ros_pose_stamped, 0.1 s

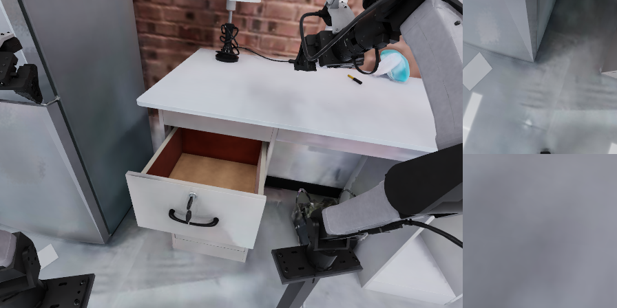R 264 -303 113, 80 10 -59, 16 -99 5, 89. L 276 346 16, 47 -2 -88, -2 -100 2, 94. Camera -244 4 248, 78 -20 -60, -19 -98 9
right_pose: {position: {x: 0.2638, y: -0.3026, z: 0.1131}, orientation: {x: -0.888, y: -0.082, z: -0.451, w: 0.016}}
right_gripper: {position: 0.0888}
left_pose: {position: {x: 0.2760, y: 0.3461, z: 0.0160}, orientation: {x: 0.971, y: -0.009, z: 0.240, w: 0.011}}
left_gripper: {position: 0.0940}

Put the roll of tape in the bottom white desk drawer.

right_pose: {position: {x: 0.2239, y: -0.2510, z: 0.0996}, orientation: {x: -0.889, y: -0.155, z: -0.430, w: 0.008}}
right_gripper: {position: 0.0845}
